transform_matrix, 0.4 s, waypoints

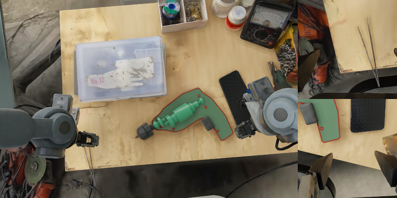R 234 -286 110, 0 0 -100, 29 -96 0, 65. L 252 201 55, -1 2 -100, -16 -99 -2, 101. Camera 139 2 1168, 19 -2 -98, -10 -99 0
right matrix: 0.957 0.291 -0.001 0.234 0.291 -0.957 0.001 -0.286 -0.001 -0.001 -1.000 0.110; gripper: 0.065
left matrix: 0.987 -0.163 -0.006 0.252 -0.163 -0.986 0.019 0.201 -0.009 -0.018 -1.000 0.055; gripper: 0.101

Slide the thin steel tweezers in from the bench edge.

right matrix: 0.957 0.290 -0.002 0.235 0.290 -0.957 0.002 -0.286 -0.002 -0.003 -1.000 0.110; gripper: 0.066
left matrix: 0.992 0.126 -0.001 0.205 0.126 -0.992 -0.002 0.177 -0.001 0.002 -1.000 0.043
